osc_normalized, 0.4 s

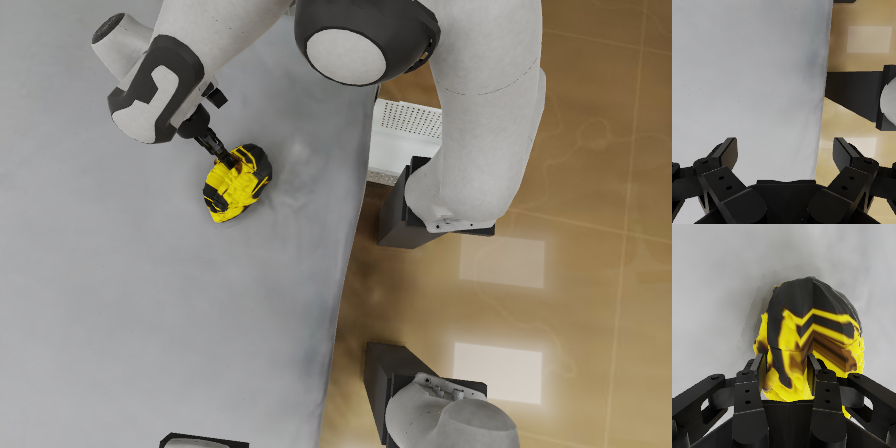R 492 -264 635, -33 28 -90, -70 57 43, 36. L 326 249 867, -3 -1 -100, -100 0 3, 85. Camera 208 -9 1455, 2 -16 -99, -99 -11 0

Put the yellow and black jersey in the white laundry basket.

[-0.003, 0.004, 0.008, 0.004, 0.004, -0.002, 0.99, 0.000, 0.000, 0.000, 0.000, 0.000, 0.000, -1.00]
